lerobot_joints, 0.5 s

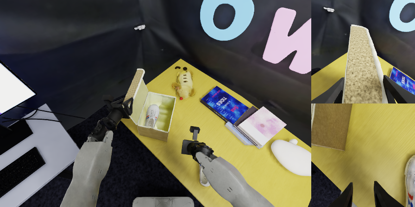R joints 10 -26 32 106 -66 -35 -48, 413 -105 183, 47 11 -88, -8 -98 -17, 29. L joints -12 16 -4 -103 38 14 11, 579 198 369, 91 -39 -15, -29 -86 43, 51. Torso joints -38. Base. Camera 163 62 996, 53 0 -85, 0 -100 0
{"right_j1.pos": 10.2, "right_j2.pos": -25.6, "right_j3.pos": 31.8, "right_j4.pos": 105.5, "right_j5.pos": -65.9, "right_j6.pos": -34.7, "right_j7.pos": -47.8, "right_grip.pos": 32, "left_j1.pos": -11.8, "left_j2.pos": 16.4, "left_j3.pos": -3.8, "left_j4.pos": -102.6, "left_j5.pos": 37.8, "left_j6.pos": 13.9, "left_j7.pos": 11.4, "left_grip.pos": 56, "t1.pos": -38.4, "forward.pos": 0.0, "left.pos": 0.0, "turn_left.pos": 0.0}

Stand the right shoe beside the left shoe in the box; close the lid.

{"right_j1.pos": 16.0, "right_j2.pos": -27.7, "right_j3.pos": 29.8, "right_j4.pos": 107.7, "right_j5.pos": -65.9, "right_j6.pos": -35.1, "right_j7.pos": -47.8, "right_grip.pos": 34, "left_j1.pos": -11.8, "left_j2.pos": 16.4, "left_j3.pos": -3.8, "left_j4.pos": -102.6, "left_j5.pos": 37.8, "left_j6.pos": 13.9, "left_j7.pos": 11.4, "left_grip.pos": 12, "t1.pos": -38.4, "forward.pos": 0.0, "left.pos": 0.0, "turn_left.pos": 0.0}
